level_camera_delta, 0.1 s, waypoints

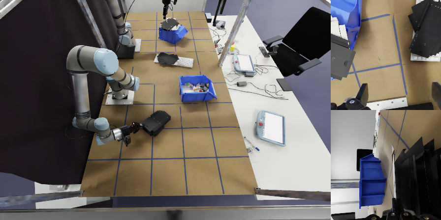R -177 918 391, 86 26 44, -19 96 -20, 1. L -8 649 1391, -9 100 3, -16 2 -99, 87. Camera 1018, -1 87 49, 100 1 0

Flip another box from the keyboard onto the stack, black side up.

R499507499494500505527
